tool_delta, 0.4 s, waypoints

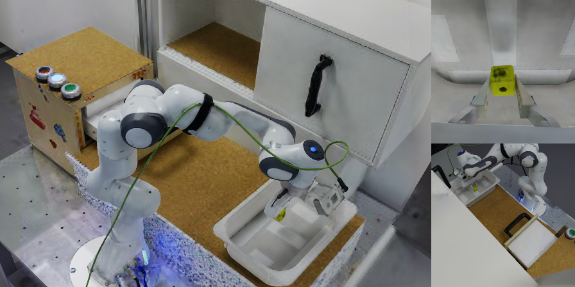R 260 1208 1048, -15 98 16, -68 2 -74, 35. Camera 1284, 3 66 75, 100 -5 0

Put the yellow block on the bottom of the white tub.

R524486521498506497465
